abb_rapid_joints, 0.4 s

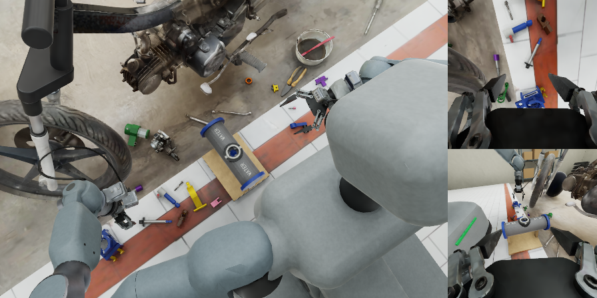R joints -80 21 2 101 36 24 -46, 257 -139 299, 15 93 -35, 99 -17 -2, 101. L joints 9 -16 66 -83 -4 0 54, 300 448 144, -13 -13 -98, -99 10 12, 85. Camera 48 229 1376, 21 -13 -97, -53 -84 0
T_ROB_R: MoveAbsJ [-79.8,20.6,2.0,101.5,36.3,24.0,-46.2], vmax, fine, tool0;
T_ROB_R: g_MoveTo 100.5;
T_ROB_L: MoveAbsJ [9.4,-15.9,65.8,-82.7,-4.4,0.2,53.8], vmax, fine, tool0;
T_ROB_L: g_MoveTo 85.3;

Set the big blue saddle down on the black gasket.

T_ROB_R: g_MoveTo 101.2;
T_ROB_L: MoveAbsJ [20.7,-14.8,59.7,-69.8,-9.0,-0.4,46.4], vmax, fine, tool0;
T_ROB_L: g_MoveTo 86.4;
